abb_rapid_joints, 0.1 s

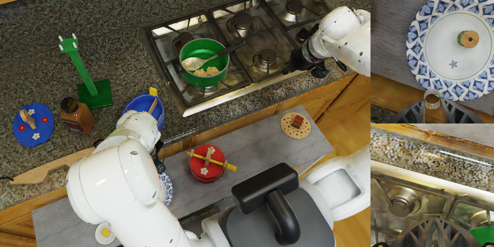R joints 90 -71 -111 -109 -53 -38 -23, 404 -391 209, 37 -7 -93, -19 97 -15, 0. L joints -62 -82 80 -118 -27 -24 -26, 349 174 19, 2 1 -100, -36 93 0, 15. Camera 1 194 977, 42 -20 -89, -43 -90 0
T_ROB_R: MoveAbsJ [90.3,-70.9,-110.6,-109.2,-53.2,-37.8,-23.2], vmax, fine, tool0;
T_ROB_R: g_MoveTo 0.0;
T_ROB_L: MoveAbsJ [-61.9,-81.7,80.2,-118.4,-27.2,-24.1,-26.1], vmax, fine, tool0;
T_ROB_L: g_MoveTo 15.4;

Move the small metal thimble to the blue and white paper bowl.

T_ROB_L: MoveAbsJ [-58.4,-78.9,83.8,-123.6,-18.3,-19.1,-19.9], vmax, fine, tool0;
T_ROB_L: g_MoveTo 9.7;
